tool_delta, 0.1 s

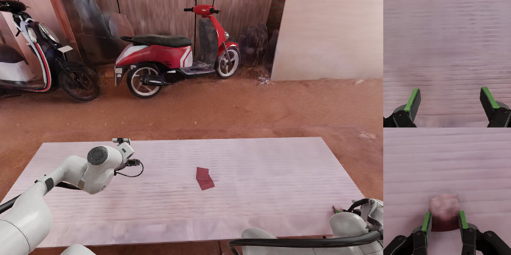R 950 1123 402, -2 78 62, 100 -1 5, 46. L -323 819 528, -2 88 47, 100 0 5, 91. Camera 1159, 2 71 70, 100 -2 0

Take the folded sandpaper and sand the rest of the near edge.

R490501511500501500460 L500500500500500500499
